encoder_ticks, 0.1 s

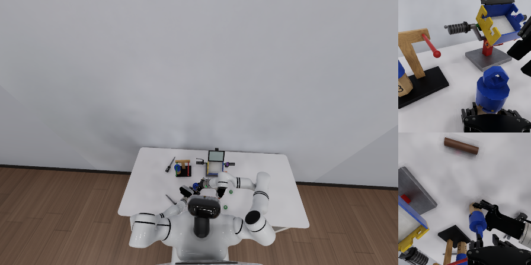R joints 53 91 -142 -107 49 59 -150, 311 13 153, 25 43 -87, -85 53 1, 26. L joints -8 -111 155 80 44 -30 -78, 327 34 26, 67 -40 -63, -53 -85 -3, 42. Camera -102 11 1281, 63 -1 -78, -1 -100 0
2655,3078,437,833,2603,2721,339,26,1956,780,3814,2964,2551,1706,1165,42

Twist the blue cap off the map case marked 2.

2656,3077,439,837,2596,2725,343,27,1954,781,3816,2964,2552,1704,1162,0
